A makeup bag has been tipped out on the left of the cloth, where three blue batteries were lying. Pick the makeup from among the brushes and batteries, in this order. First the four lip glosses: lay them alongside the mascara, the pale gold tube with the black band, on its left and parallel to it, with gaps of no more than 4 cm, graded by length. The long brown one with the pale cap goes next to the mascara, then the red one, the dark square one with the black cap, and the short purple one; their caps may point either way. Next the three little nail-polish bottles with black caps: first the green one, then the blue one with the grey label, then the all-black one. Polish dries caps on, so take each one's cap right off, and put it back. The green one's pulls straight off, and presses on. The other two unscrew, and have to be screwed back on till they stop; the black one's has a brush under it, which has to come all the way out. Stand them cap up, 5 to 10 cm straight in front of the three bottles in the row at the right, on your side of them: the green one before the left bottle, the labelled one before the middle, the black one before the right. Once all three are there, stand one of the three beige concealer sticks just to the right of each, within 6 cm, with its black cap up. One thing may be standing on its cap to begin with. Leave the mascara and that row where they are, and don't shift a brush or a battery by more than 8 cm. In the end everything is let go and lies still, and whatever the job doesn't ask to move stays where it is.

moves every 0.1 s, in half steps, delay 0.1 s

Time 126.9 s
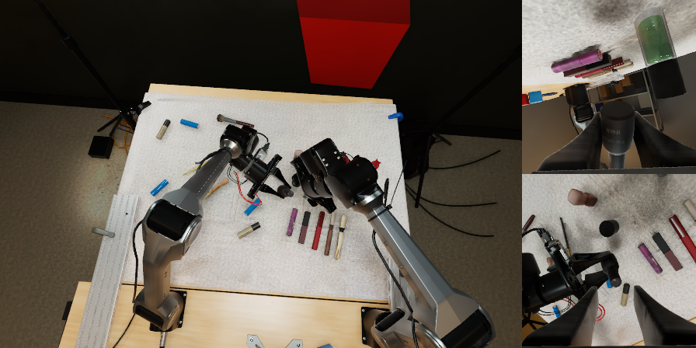C569 R528675307481596521559528425035 L522701312579538453557482580028

R496506497 L520488487471494494490
R498506498 L516488490480496495490
R498504500 L513488494489498494490
L511488494493500495490
L509490493495500495490
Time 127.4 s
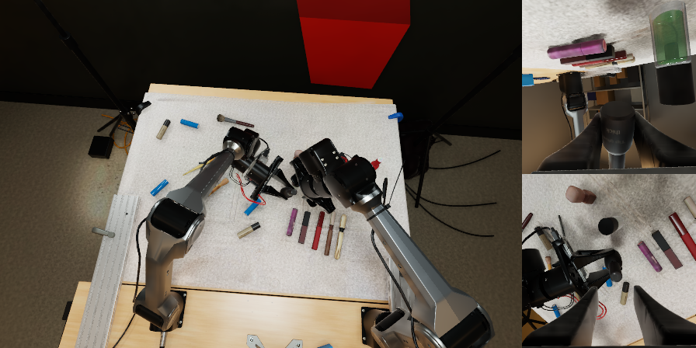C569 R527676307481596520559527424035 L524701311581532451553493584028

L509490495495500495490
L507490495
L505494497
L502496498
hold
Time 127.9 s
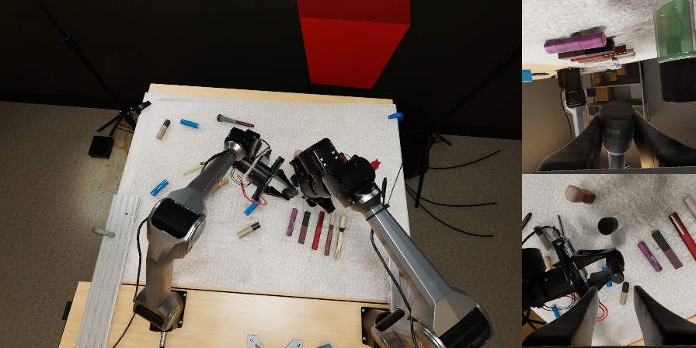C569 R527676307481596519559527424035 L525700310582529451553493584028

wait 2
R498520500504500501500
R494542501508500503500
R489560506508500503500
R486564512508500503500
R488550514508500501500
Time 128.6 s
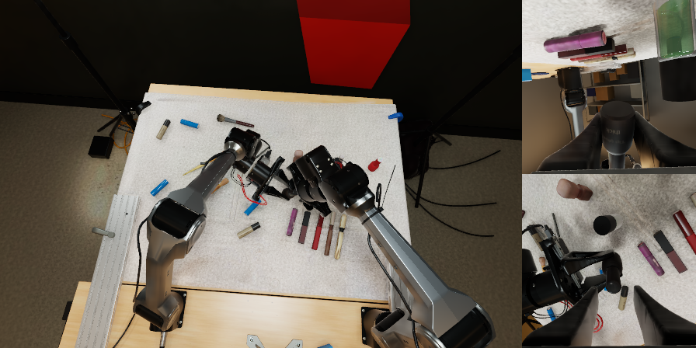C569 R526683307480596520560528425035 L525700310582529450553493584028

R492540515
R496526512
R501516508
R503508507
R503506505
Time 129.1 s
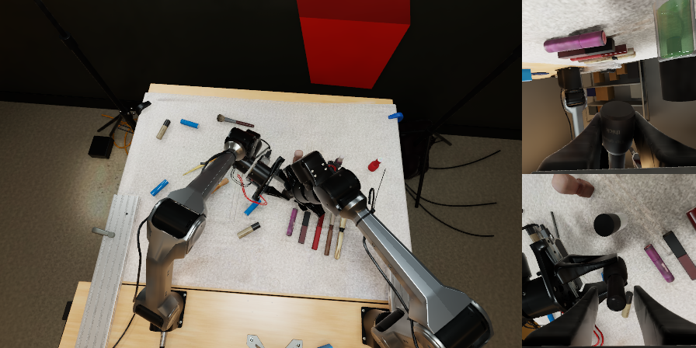C569 R524689308478595522559531426035 L525700310582529450553493584028

R503506505
R504506503
R504506501500502498465
R502504500500500500465
R502502500500500500480
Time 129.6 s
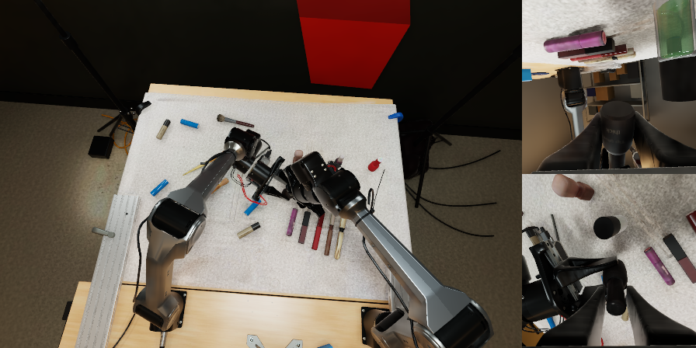C569 R524689309479595523559531426021 L525700310582529450553493584028

R500500500500500500485
R500500500500500500485
R500500500500500500485
R500500500510458489490
R500498500519416479490
R500498500527384470490
R498498498529372468490
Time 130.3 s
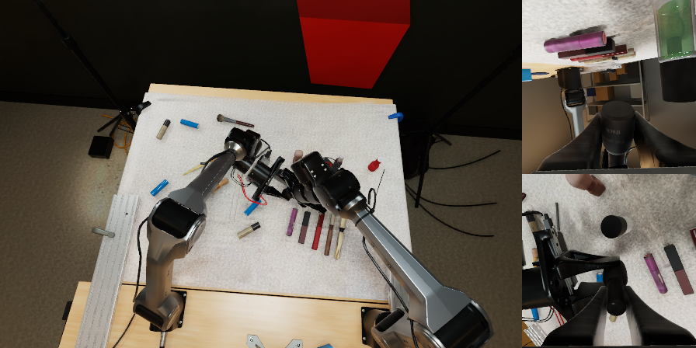C569 R524690308480595523578530445017 L525700310582529450553493584028

R498496498529370468490
R498496500529370468490
R496494499529370468490
R498494500529370468490
R498488498517412478490
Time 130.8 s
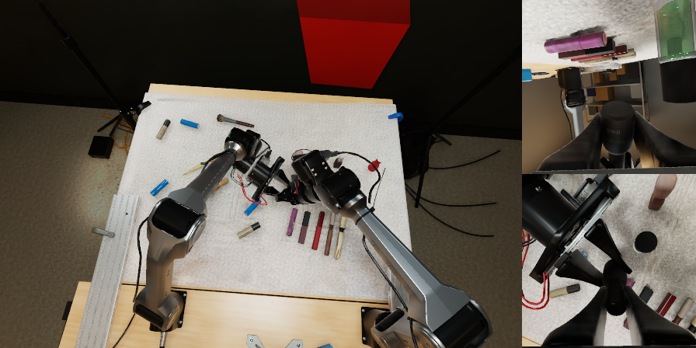C569 R524690308480595524593511534017 L525700310582529450553494584028

R501482496507452491490
R503470492500484498490
R506454489500494502490
R508444487
R511436483
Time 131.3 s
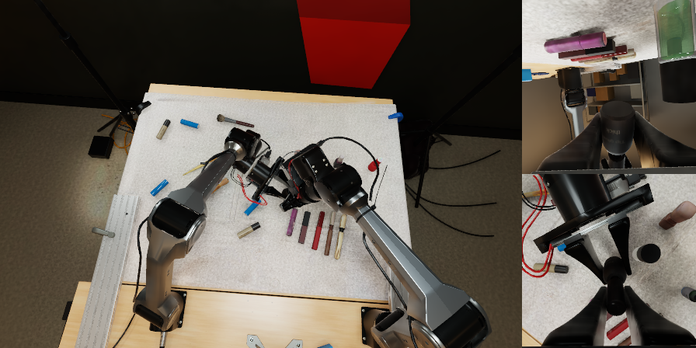C569 R525687308481595523580502560017 L525700310582529450553494584028

R511436483
R510438485
R508450489
R505462493
R503472494
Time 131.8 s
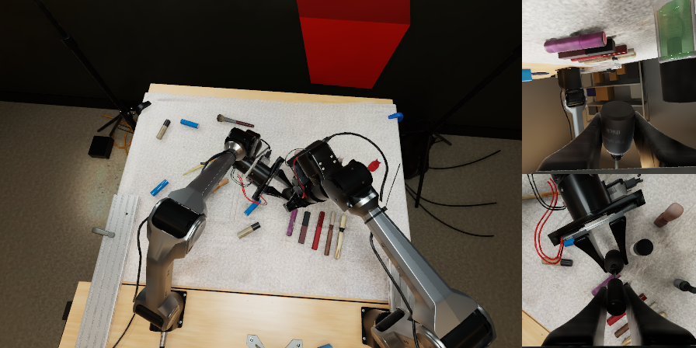C569 R527679306481596523580502560017 L525700310582529450553494584028

R501476496
R499478496
R499476496501498506490
R499478496
R500482498
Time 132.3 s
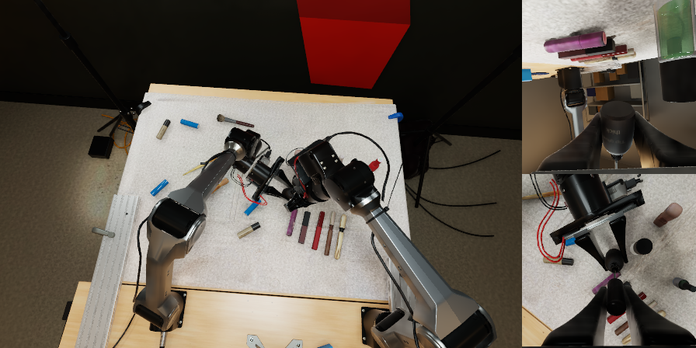C569 R527677305480596522580502560017 L525700310582529450553494584028

R500488498
R500496500
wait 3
R502502500500500498490
R504504499499498496490
R504506501
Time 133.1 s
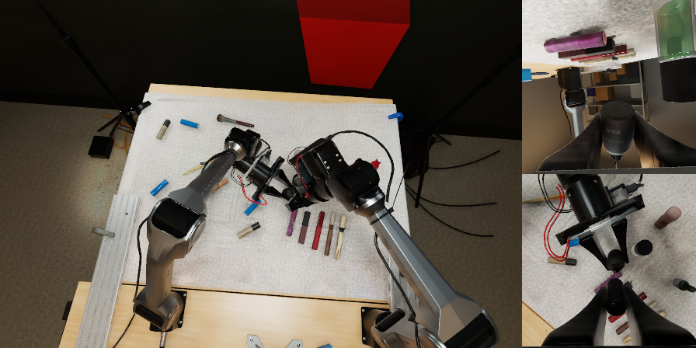C569 R527676305479595523579503561017 L525700310582529450553494584028

R502506502
R499512504
R497518506
R497520506
R497524506
R497530508
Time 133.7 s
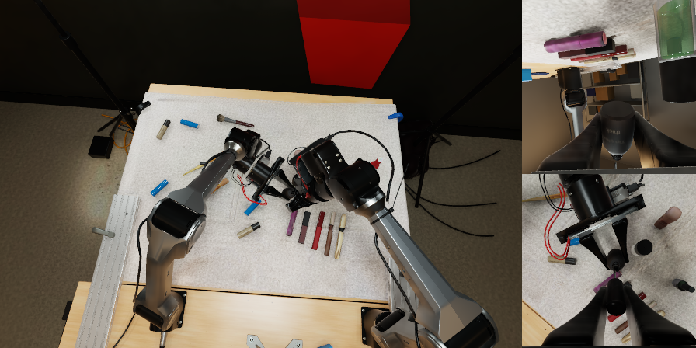C569 R527675305479595523579503562017 L525700310582529450553494584028

R495532507
R495534507
R495534507
R495536507
R493536507
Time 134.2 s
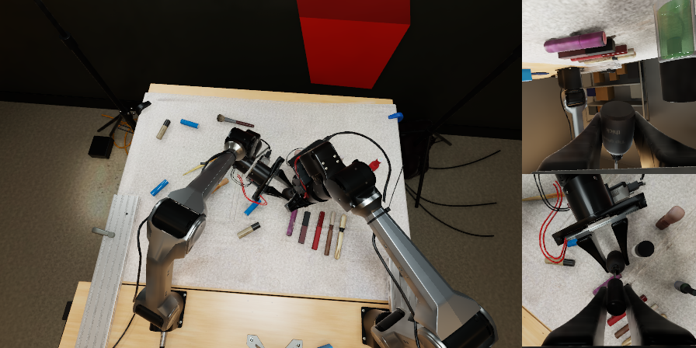C569 R527679306479595523579503562017 L525700310582529450553494584028

R493536507
R493532507
R493532505
R493532505
R493534505
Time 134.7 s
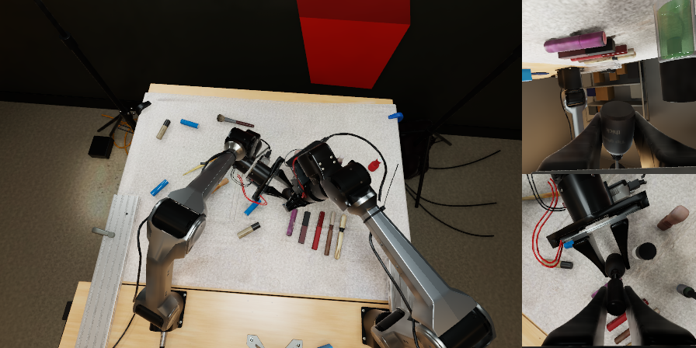C569 R526682307479595523579503562017 L525700310582529450553494584028

R493536505
R495532505
R493532505
R493532505
R493534505
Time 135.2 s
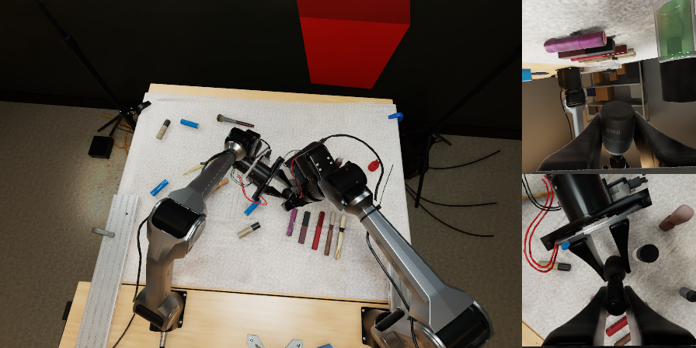C569 R525685307479595523579503562017 L525700310582529450553494584028

R493530503
R493530503
R493532505
R493530505498508502490
R493528503495514503490
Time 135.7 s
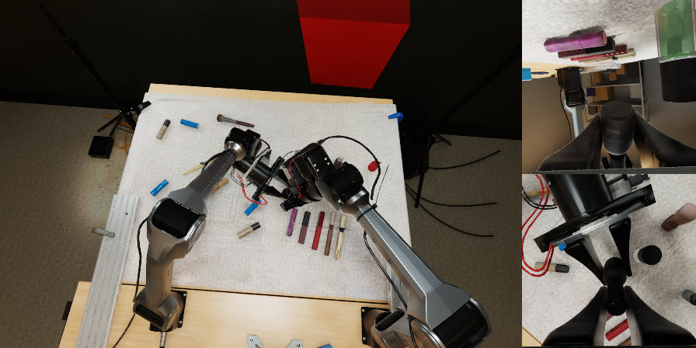C569 R525688308479595522579503562017 L525700310582529450553494585028

R495522503493522505490
R496518501491528505490
R496518501491536507490
R496516501489542508490
R498516500486550512490
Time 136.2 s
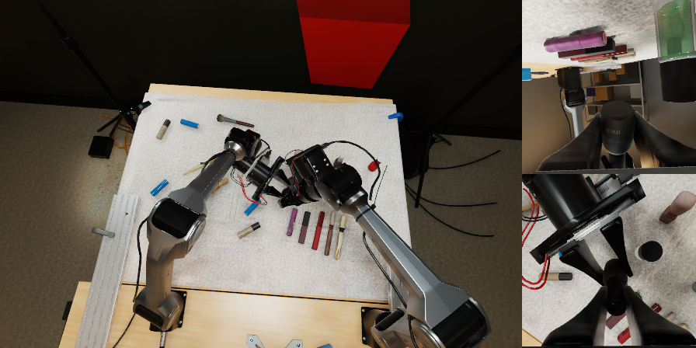C569 R525689308478595522588509547017 L525700310582529450553494585028

R498516502486556512490
R496516499481578519490
R496514499476596525490
R498514500474614528490
R498514500471624532490
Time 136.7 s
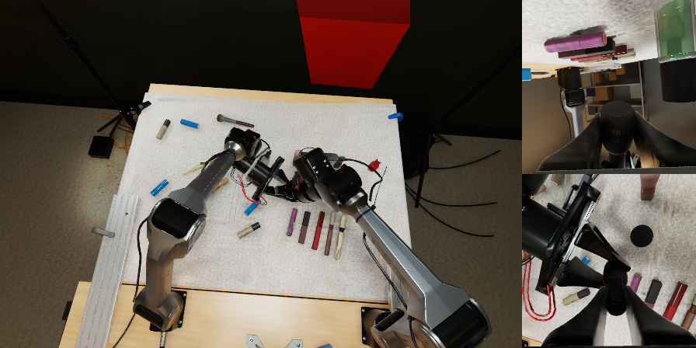C569 R524690309478595522597523498017 L525700310582529450553494585028

R500514500469628532490
R500514500469630532490
R502514500469626530490
R502512500471624530490
R502512502481584519490
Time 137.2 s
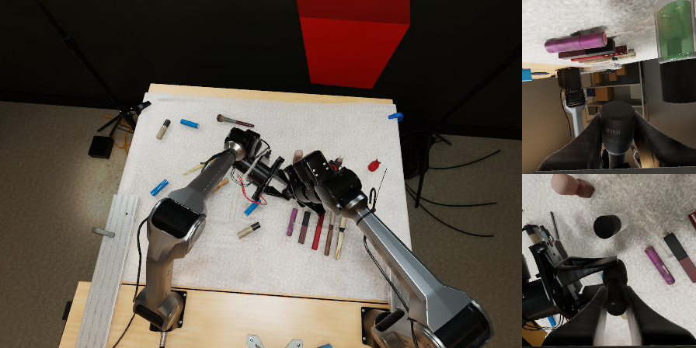C569 R524690309477595522554531422017 L525700310582529450553494584028

R500500500500500500490
R500500500500500500490
hold
R500502500498510502490
R498502500498506502490
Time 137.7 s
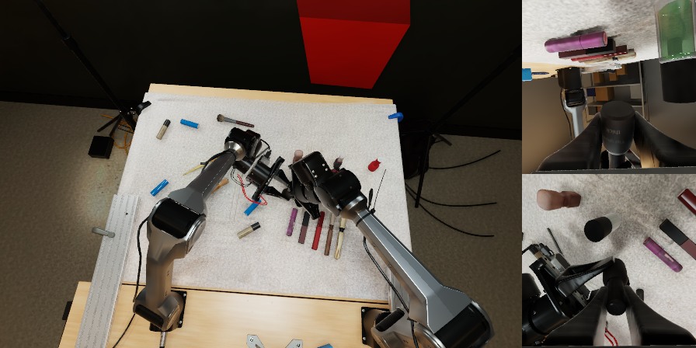C569 R524690309477595522539530413016 L525700310582529450553494584028

hold
hold
R500502500495518503490
R500502500493532509490
R498502500493528507490 L500500500500500500520
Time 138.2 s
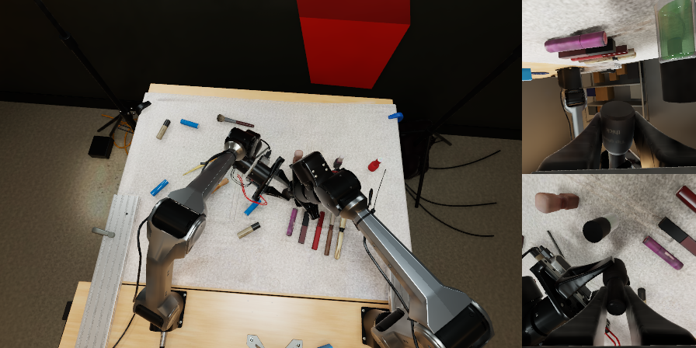C569 R524690309477595522535529411016 L525700310582529450553494584028

R500502500495522505490 L500500500500500500520
R498502500495516503490 L500502500500500500516
L500504500
L500506500
L498504500
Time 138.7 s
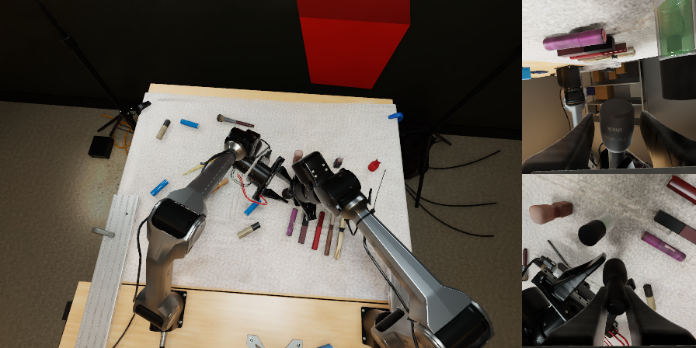C569 R524689309477595522523528407017 L525699310582528451553494585047

L498504500
R514492502504498499490 L480494513502494502500
R529482506506500499490 L460484524502488500500
R553484508507498495490 L456470526508488499500
R577488511505500493490 L454462524512488498500
R589498511504500488490 L465474505524498501500
R591504511502500488490 L473490490534506505500
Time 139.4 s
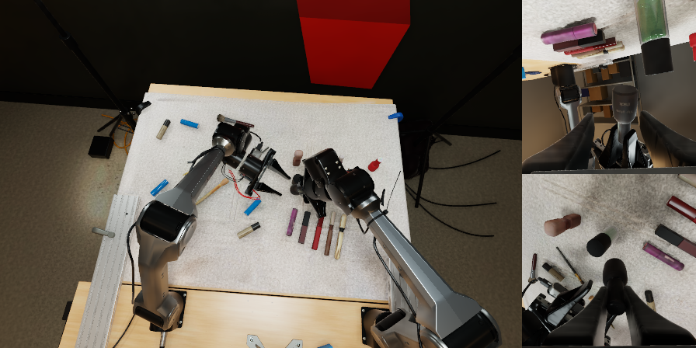C569 R532687311478594525523530408016 L519693314586529457548487587047

R590508509500500488490 L476508482541512508500
R591510511500502486490 L477518480545516511500
R590512509498502486490 L475522480547518511500
R592512509498502486490 L477524478547520511500
R592514509498502488490 L477524478547522511500
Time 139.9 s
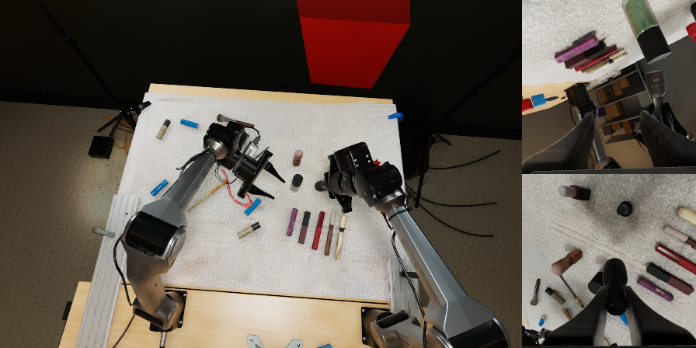C569 R549688314485596525524528407016 L515692311581544460556466576047

R592514507498502488490 L477526478547522511500
R590516507496502487490 L477526478545524511500
R590518507494500487490 L477526478545524513500
R590520507492500489490 L477526478545526513500
R590524509492502489490 L477526478545528513500
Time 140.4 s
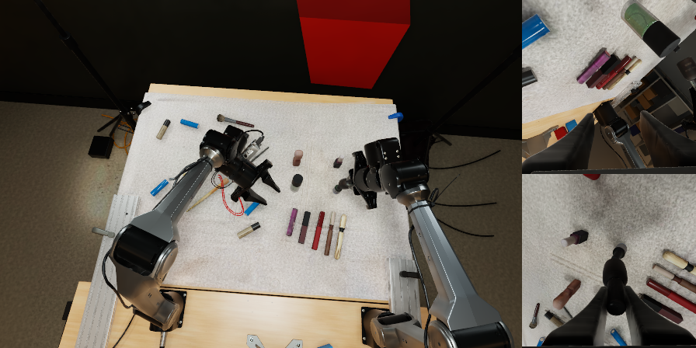C569 R566690316491597524523525406016 L511695306572560464569449552047

R587526513492502489490 L477526480542528514500
R585526512492502489490 L477528480542528514500
R585530512489500490490 L477528480542530514500
R585532512487500492490 L477528480540532514500
R577542509485498494490 L476526482540532516496
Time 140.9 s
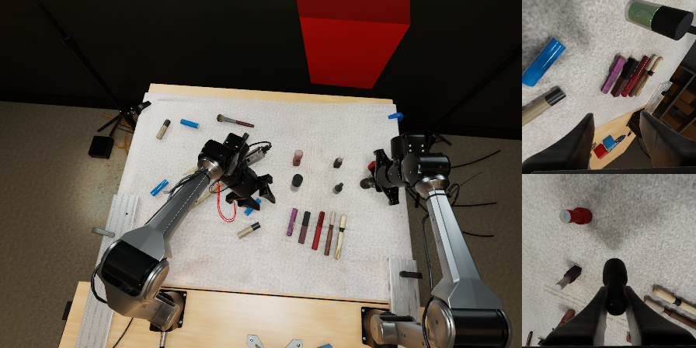C569 R583695319496598518522518404016 L507698302560574470580444521047

R570550506483498493490 L474526482538532516500
R544564502480498497490 L474526482538534516500
R527574498478498499490 L474526482538534516500
R513570496478498499490 L474526482538536518500
R507562495482498499490 L474526482536536517500
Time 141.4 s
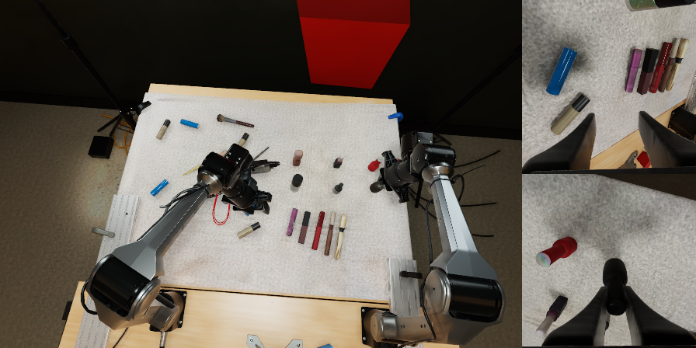C569 R593706320497600506522506403016 L503702298547585478585450487043

R507536497488500498490 L474526484534536517500
R507518497494500499490 L474526484534536519500
R506508499 L474526484534538519495
R507508497 L474526484534538519495
R507508495 L474526484531538521500
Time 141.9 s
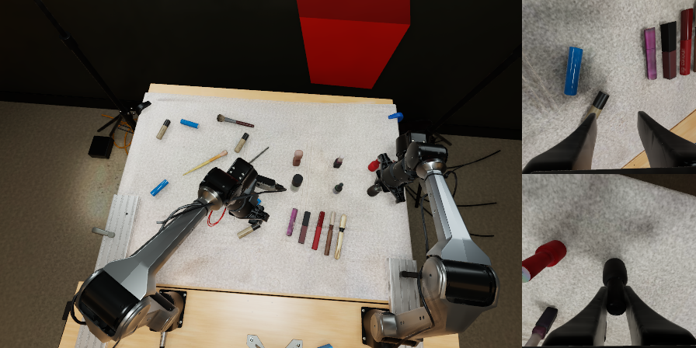C569 R593711320496600501522502403016 L498706293534593488582465455040

R507508495 L474524486529538520500
R505508495 L476524486529538520500
R505506495 L476524486529540520500
R505506495 L476524486527540522500
R503506496 L474526486527540524500
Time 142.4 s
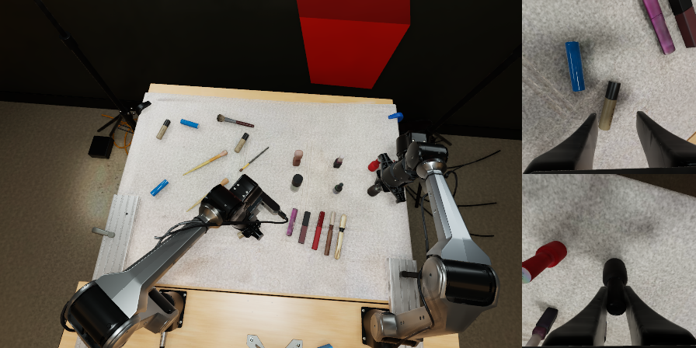C569 R593711320496600501523502403016 L494709290521598499568485428039

R503506496 L476530486523536524500
R503506496 L475532488519534523500
R501506496 L481542493507522521500
R501504496 L486546498499512520500
R501504496 L490550501493502517500
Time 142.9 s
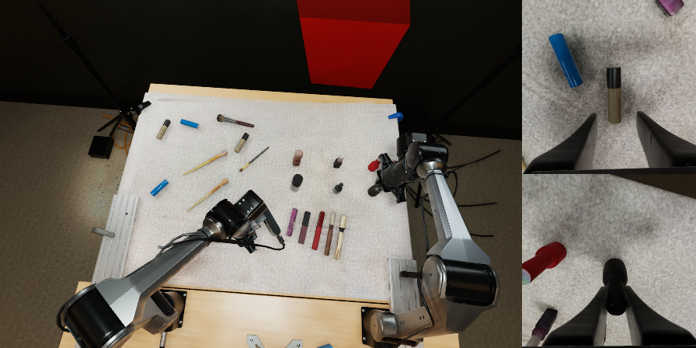C569 R593711320497600501523501403016 L491714286509599506550501413039

R501504496 L492546503494500515500
R500504498 L493532505497500510500
R500504498 L495524505499500508500
R500504498 L497522506499498508500
R500504498 L497524508499498508500
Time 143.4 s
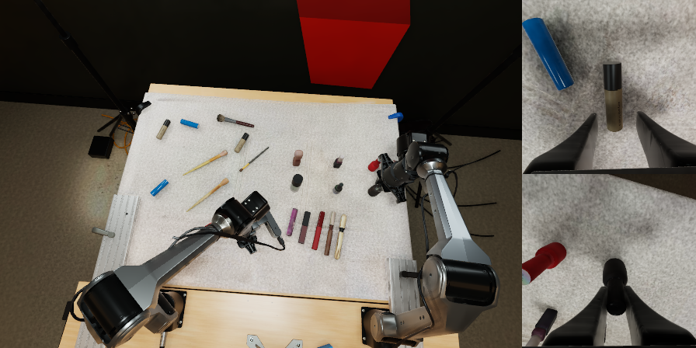C569 R593711320497600501523501403016 L490721286502600501549500413039

R500504498 L497524506497500508500
R500504498 L497524506497500508500
R500504498 L497520506499500508500
R500504498 L495516507499498506500
R500504498 L495510507
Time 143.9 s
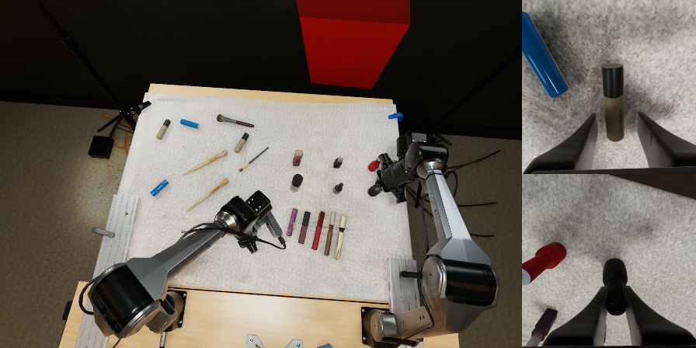C569 R593711320497600501523501403016 L490724286499600498549498413039

R500504498 L495508505
R500504498 L495506505
R500504498 L495506507
R500504498 L495506507
R500504498 L497506506
R500504498 L497504504
R500504498 L497502504
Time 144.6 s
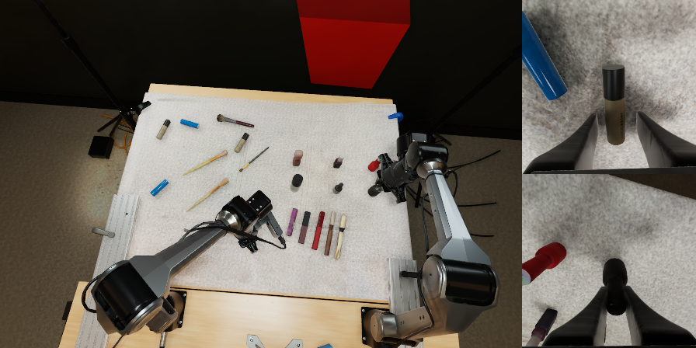C569 R593711320497600501523501403016 L490725286498600497549499413039

R500504498
R500504498
R500504498
R500504498498500500517 L500500500500500502461
R500504498498500500517 L500500500500500502461
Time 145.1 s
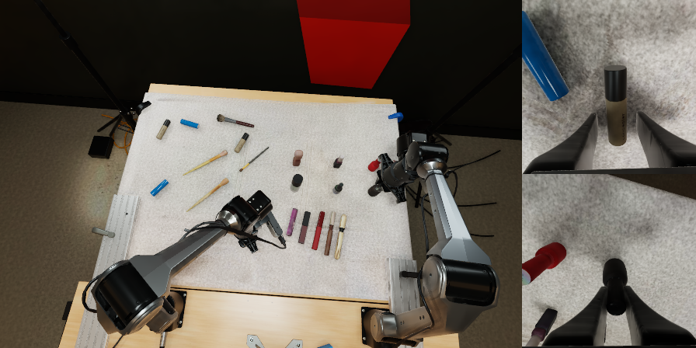C569 R593711320497600500523501403018 L490725286497600498549499413031

R500502498500500500513 L500500500500500500477
R496498501 L498500498500500500489
R495486507 L498498498500500500489
R495484509506498501500 L498500498500500500489
R497484510506498501500
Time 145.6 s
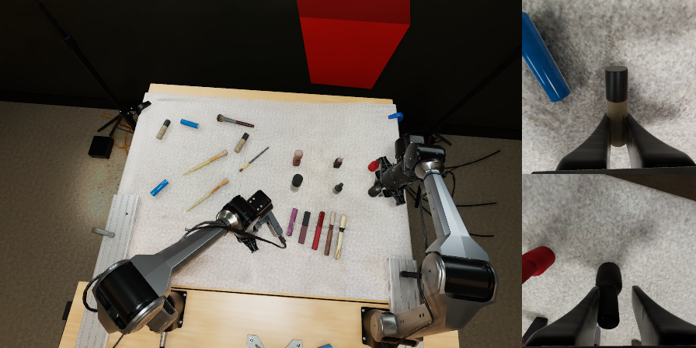C569 R594714318498600497522497403032 L490726286497600498549500413012

R497460510514500500500 L500476498507500495490
R497436510520500499500 L500452500512500488490
R495424507522500499500 L506438503519500479490
R493428503520500499500 L509438505524500475490
R470446496514500504500 L519456511528502472490
R447460490509500507500 L528468516531502468490
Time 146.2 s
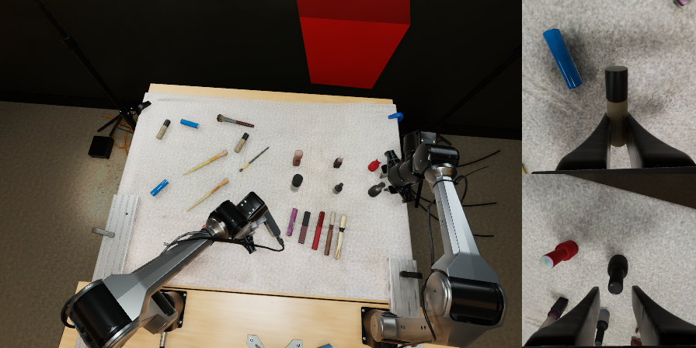C569 R594701320499600510523510403032 L491716287508599509549504413012

R424472483504500513500 L536478519531502464490
R412478479500500514500 L543480520534502462490
R408482477498500516500 L547482523534502462490
R410482477496500516500 L551482524532502462490
R411484475496500514505 L555482526532502460490
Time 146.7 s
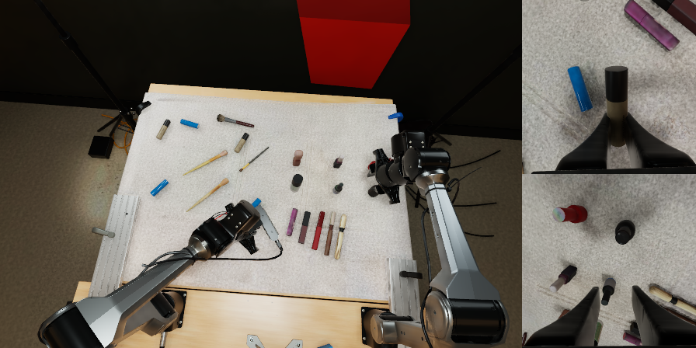C569 R580695318493599514523515404032 L497713291530591530550511414012

R411484475494498513505 L558482529532504460490
R410484477494498513505 L562482529532504458490
R410484477494498515500 L566480530530504458490
R410480479494498515500 L568484530528504458490
R410478481496498516500 L570488530528504458490
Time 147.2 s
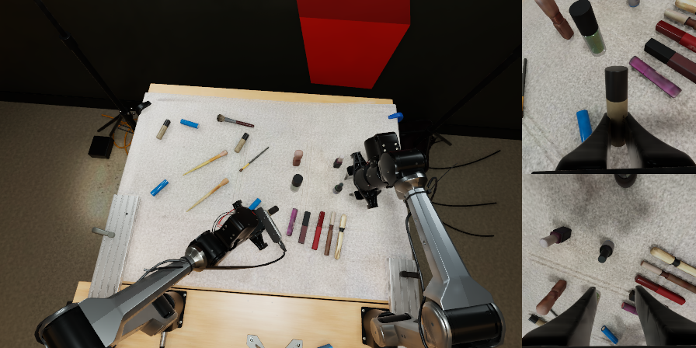C569 R563692314486598510524513404038 L507711298551571548553517417012

R410478481494498513500 L573488529529506456490
R414480481494498513500 L573486527526506457490
R438486485495500509500 L554486516519506468490
R445494486493500509500 L549486513516506472490
R449498487491500507500 L545490511514506474490
